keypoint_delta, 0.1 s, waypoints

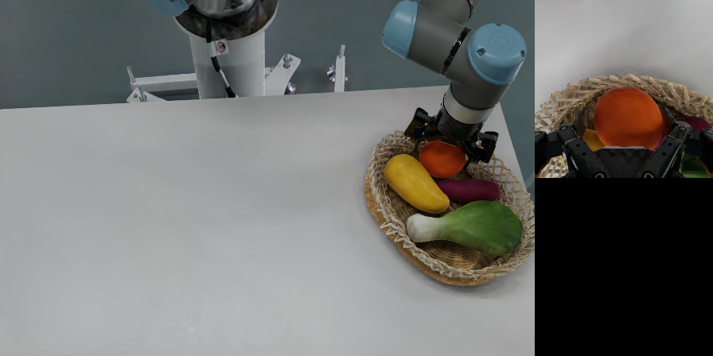R 316 930 532, 0 100 0, 92 0 -38, 88. Camera 973, 0 89 46, 100 0 0

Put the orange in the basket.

R500471499495498503503500497
